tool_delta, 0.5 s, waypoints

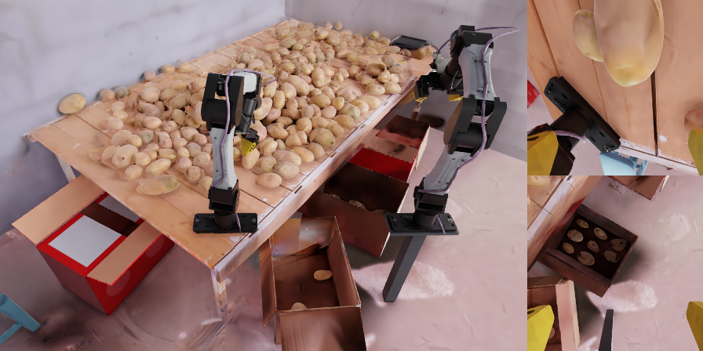R 549 575 1021, 2 90 44, 100 -2 0, 94. L -97 743 950, -26 89 -36, 66 44 60, 88. Camera 1325, 0 66 75, 100 0 0

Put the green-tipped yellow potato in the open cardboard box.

R500500500 L545500519507498490501
